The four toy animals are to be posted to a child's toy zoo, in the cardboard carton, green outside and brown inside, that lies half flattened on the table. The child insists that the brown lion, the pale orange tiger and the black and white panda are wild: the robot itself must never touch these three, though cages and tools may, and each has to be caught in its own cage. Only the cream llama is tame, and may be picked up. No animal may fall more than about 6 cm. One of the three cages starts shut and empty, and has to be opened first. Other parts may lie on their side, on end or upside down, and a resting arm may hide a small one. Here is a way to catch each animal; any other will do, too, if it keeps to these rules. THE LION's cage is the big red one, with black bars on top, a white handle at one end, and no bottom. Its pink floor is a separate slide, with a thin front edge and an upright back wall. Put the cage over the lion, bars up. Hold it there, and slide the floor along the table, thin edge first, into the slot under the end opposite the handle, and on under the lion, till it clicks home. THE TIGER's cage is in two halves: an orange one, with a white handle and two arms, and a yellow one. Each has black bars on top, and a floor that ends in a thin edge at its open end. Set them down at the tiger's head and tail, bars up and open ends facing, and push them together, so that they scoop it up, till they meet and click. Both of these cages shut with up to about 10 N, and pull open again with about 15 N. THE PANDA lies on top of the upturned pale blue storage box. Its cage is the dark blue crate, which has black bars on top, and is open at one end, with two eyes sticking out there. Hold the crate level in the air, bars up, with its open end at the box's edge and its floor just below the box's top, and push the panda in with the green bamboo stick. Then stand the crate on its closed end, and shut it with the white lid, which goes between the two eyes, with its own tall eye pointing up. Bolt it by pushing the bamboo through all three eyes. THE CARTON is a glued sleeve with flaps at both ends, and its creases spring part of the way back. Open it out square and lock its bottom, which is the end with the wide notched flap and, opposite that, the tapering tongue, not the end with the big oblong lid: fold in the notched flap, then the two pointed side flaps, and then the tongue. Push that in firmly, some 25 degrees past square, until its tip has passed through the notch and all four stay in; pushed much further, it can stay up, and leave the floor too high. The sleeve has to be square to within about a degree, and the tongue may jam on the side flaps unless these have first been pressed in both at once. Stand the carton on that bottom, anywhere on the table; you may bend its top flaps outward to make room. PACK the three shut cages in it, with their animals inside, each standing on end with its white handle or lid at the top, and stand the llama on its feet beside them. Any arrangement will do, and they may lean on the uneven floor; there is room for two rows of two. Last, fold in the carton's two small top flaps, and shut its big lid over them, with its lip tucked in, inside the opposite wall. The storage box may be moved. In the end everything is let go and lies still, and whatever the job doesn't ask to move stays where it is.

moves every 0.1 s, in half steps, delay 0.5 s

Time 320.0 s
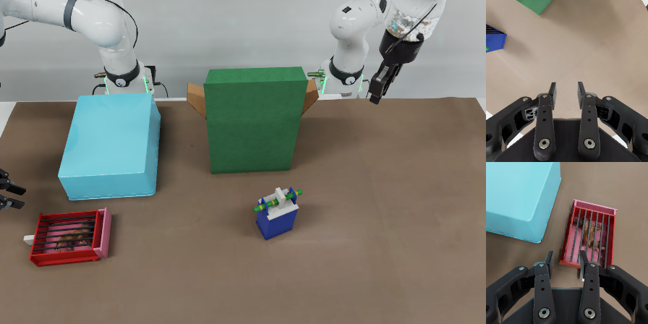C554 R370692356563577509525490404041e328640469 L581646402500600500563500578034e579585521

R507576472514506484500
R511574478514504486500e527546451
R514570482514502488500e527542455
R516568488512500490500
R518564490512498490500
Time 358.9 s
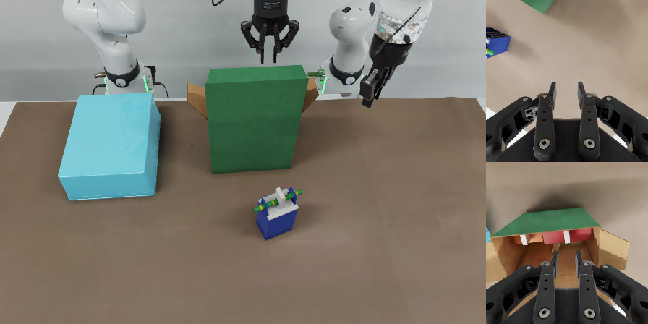C554 R515643431505599489600494492028e414583509 L573649397505600496569500572034e579585519

R432510484500532482473 L418540432492514500500
R432508486501532480473 L416540430492514500500
R434508486501534480473 L416540430492514502500
R434508488501536480488e484514562 L414540430492514504500
R434510488501536480500e483514558 L412542430492516506500
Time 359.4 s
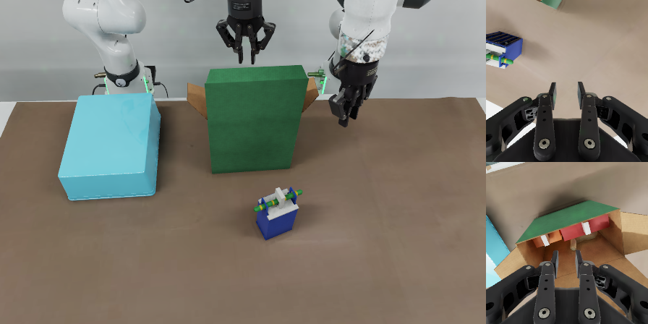C554 R503643428508599490596489474028e414584521 L562656389510599489576500565034e581584513

R438510490503536480500 L410542432494514506500
R438512490503536480500 L404546434494516506500e584534358
R436512488503536480500 L398548435496516508500
R438512488501536480500 L396552439496516508500
R438514488501536480500 L398554439498514508500
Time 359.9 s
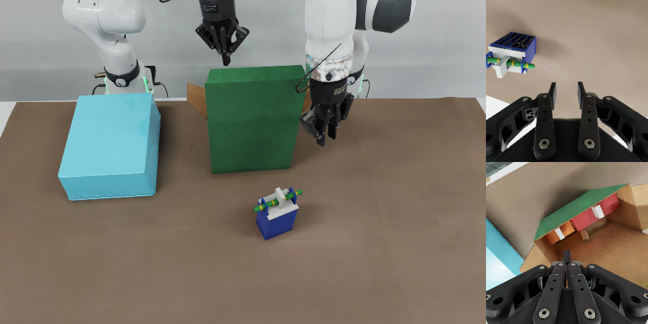C554 R491642426515598490587483454001e412586531 L550661379516597480583498556034e588585500

R436514488501536480500 L401554441498514504500
R436516488501536480500 L405552444498514502500
R426518484503542478500 L429542460500508502500
R416520482503546476500 L451532477
R408522480503550474500 L472520487
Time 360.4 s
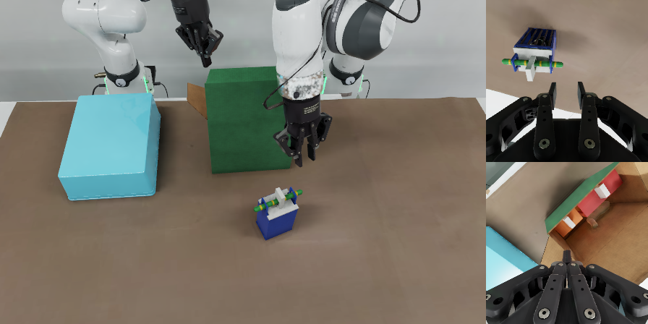C554 R479642424521597490574478437001e410587537 L536667367516594471589499546034e596589482

R403524477503552474500 L484512494
R402526479503554474500e501526548 L488510496
R404526480503554474500e501526546 L486512500
R434522486501540480500 L486514500
R440520488501536480500 L488514500
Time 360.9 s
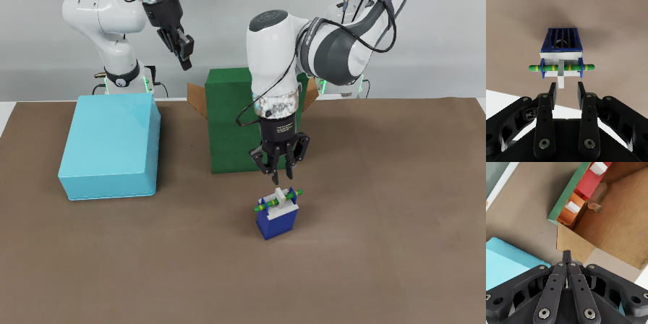C554 R464644421529595487551474418001e409590544 L526672361515594468592499540034e597596470

R446520489498536482500 L492510498
R446518487498536482500 L496506498
R458516489498526486500
R462516491498524488500
R468514491498522488500 L502496500
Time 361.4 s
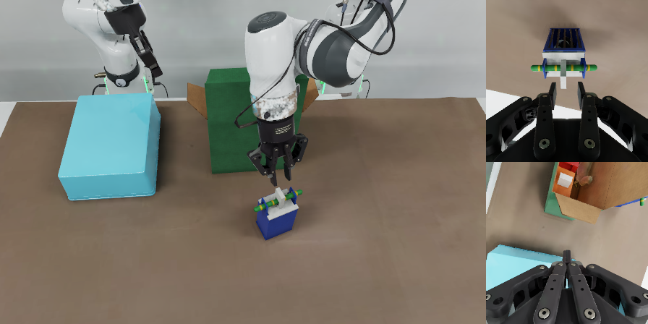C554 R450646418534592483527473407001e409592548 L525673361515594469591499541034e596597469

R470514491498520488500 L502496502
R472512491496518488500 L502496502
R474512491496518488500 L502498502
R476512491496516488500
R476512493496516490500
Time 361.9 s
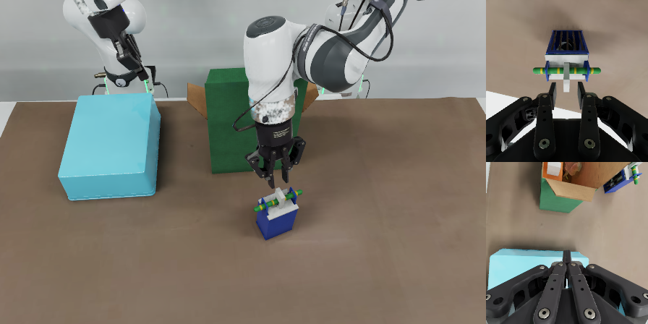C554 R442648417536591479510474404001e410594550 L524674360514594469591500541034e596598467

R476512493496516490500
R482510494496514492500
R488508496496510492500
R492508496494508494500
R494508496494506494500
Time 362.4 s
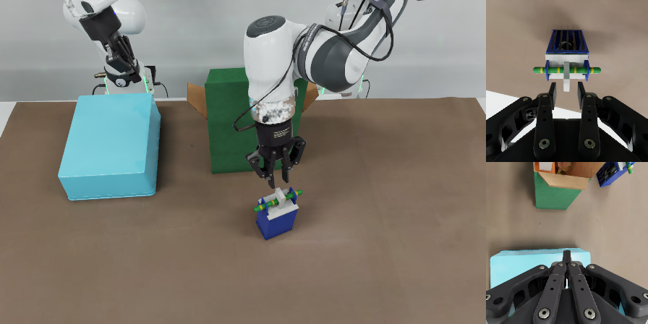C554 R438649416538590478502475403001e410594551 L524674360514594469591500541034e596598467

R494508496494506494500
R496508496496506494500
R494508498496504496500
R496506500
hold
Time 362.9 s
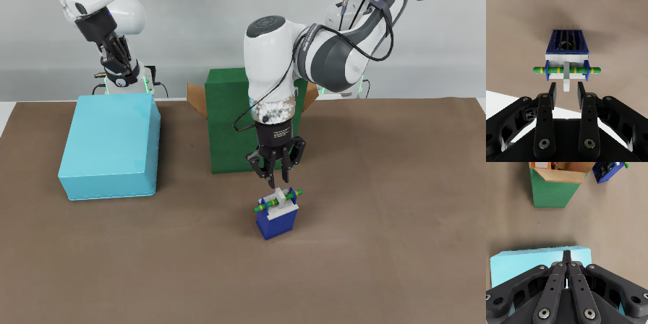C554 R437649416538590477500475403001e411595551 L524674360514594469591500541034e596598467

hold
hold
hold
hold
hold
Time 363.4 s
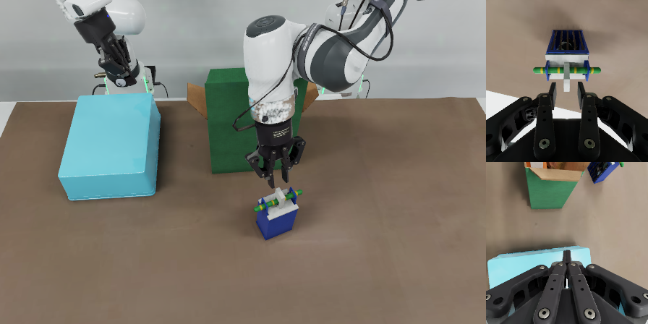C554 R436650415539588474495474404001e411595553 L524674360514594469591500541034e596598467

hold
hold
L504516496
L506530492
L506538488
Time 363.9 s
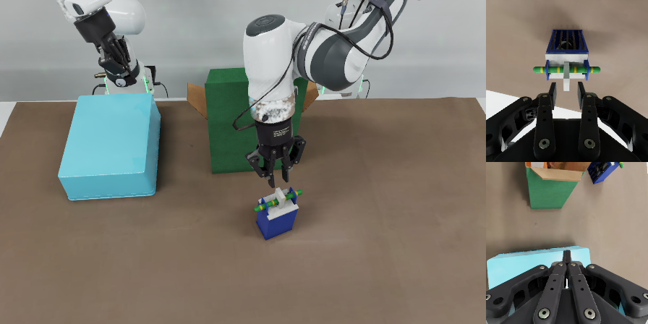C554 R436650416539588474496473404001e412596553 L524674360514594469591500541034e596598468

L504542484
L498540482
L490534484500500506500
L486532484500500508500
L484532484500500508500
L486538484500500508500
L486544482502500508500
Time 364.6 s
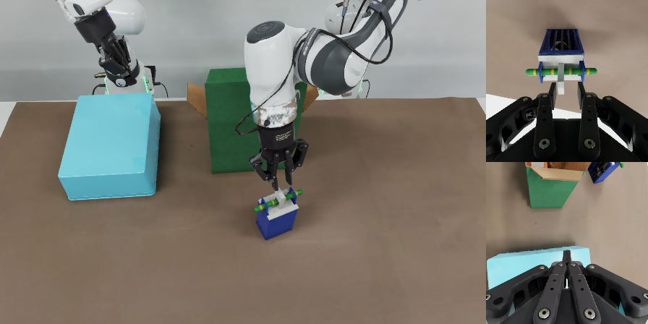C554 R436650416539588474497473404001e412596553 L527678360517594469591497541034e597598467

L486550484502498508500
L486550486502498508500
L484550488504498508500
L482540488504498508500
L480526487502498508500
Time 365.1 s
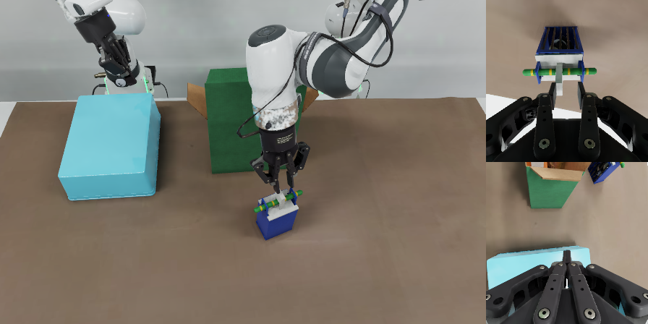C554 R436650416539588474497473404001e412596553 L528678359517593468591497540034e597598467

L478518487500498508500
L478514485500498506500
L482514488
L486512490
L490506490
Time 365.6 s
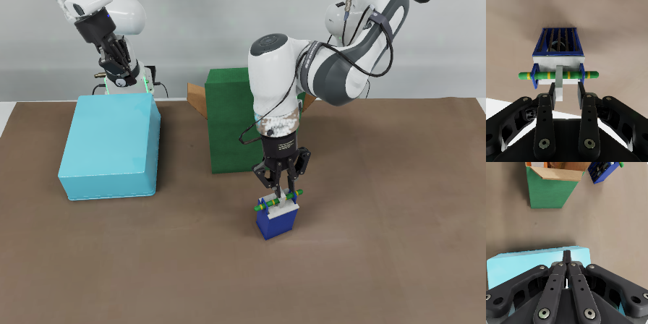C554 R436650416539588474497473404001e412596553 L529682359517594469591497540034e597599466

L494500492
L498496496
L502494500
L504496502
L504496504
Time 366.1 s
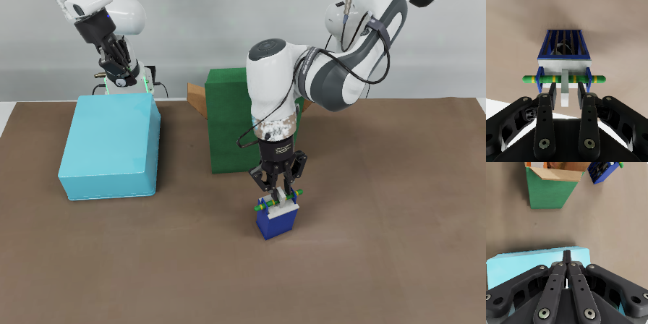C554 R436650415539588474497473404001e412596553 L526685358515594469591499541034e597600464

L504498504
L504498504
L504498504
L506498504
L506498504
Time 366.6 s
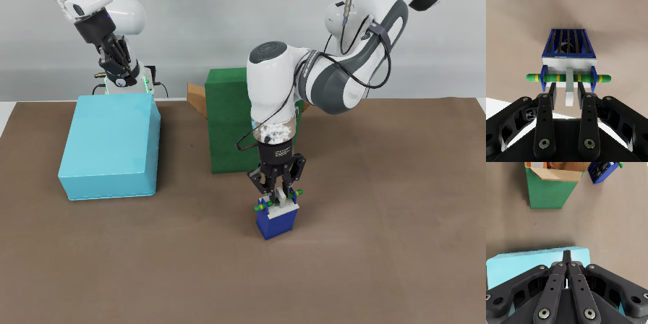C554 R436650415539588474497473404001e412596553 L526684357514594470591500541034e597601463

L504496504
L504496504
L504496502
L502496502
L502496502498502500466
L502496502498502500466
L502498502498502500466
L502500502500502500482
L502502504500502500489
L502502502500502500489
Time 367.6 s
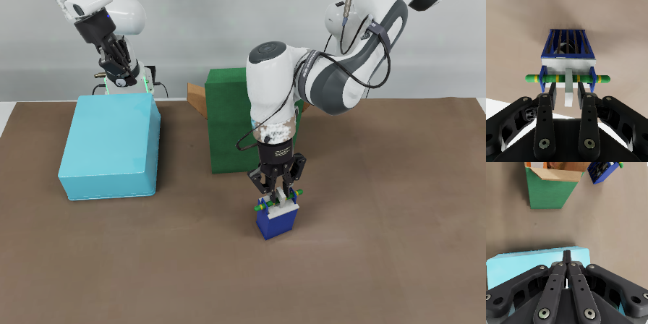C554 R436650415539588474497473404001e412596553 L526684357514594470591500542034e597601463

L502502502500502500489
hold
hold
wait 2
L502454502
L504408506
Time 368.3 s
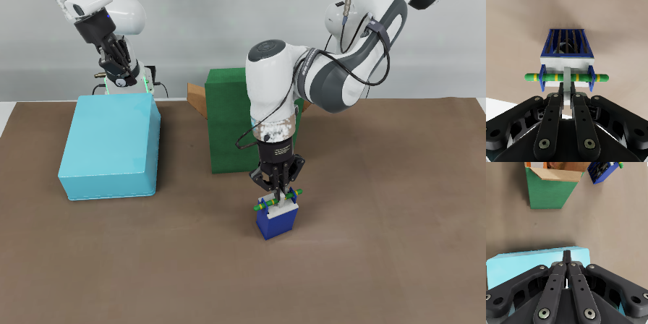C554 R436650415539588474497473404001e412596553 L526684357515594469591499541011e597601463

L525374529
L543356551
L560350570
L574358580
L580366588
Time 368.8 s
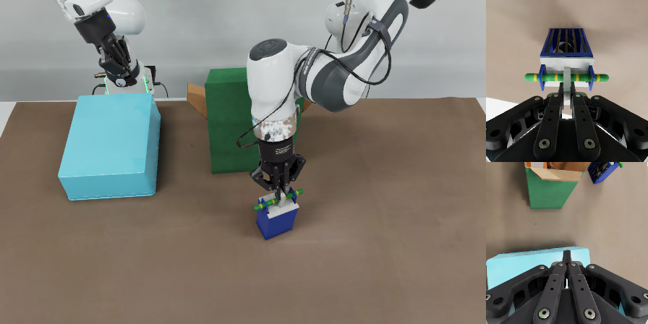C554 R436650415539588474497473404001e412596553 L526681357514594468592500540011e598599466

L584372590498496494490
L582370586494494492490
L580364582490494490490e363492695
L572354586488494492490
L540382569490498496490
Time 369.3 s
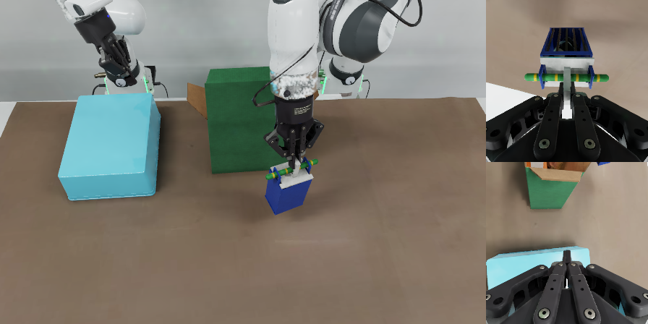C554 R436650415539588474497473404001e412596553 L536655369510596472592502539011e593589487

L528384571494500502490
L524388575498502506490
L530378585500504508490
L521374599500504508490
L509374612498506508490
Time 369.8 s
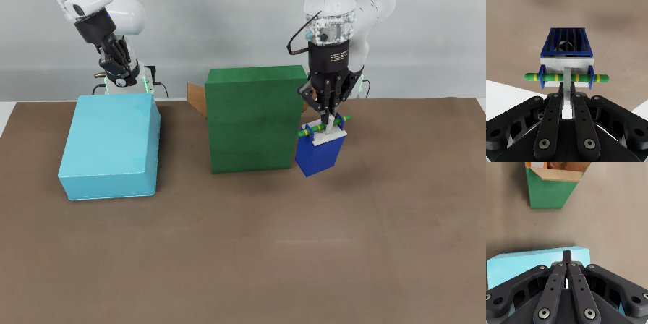C554 R436650415539588474497473404001e412596553 L551636381517594470591497542011e579585513

L485398618498506508490
L467422617498506508490
L459442613498506506490
L462460585498506506490
L456470579498508508490
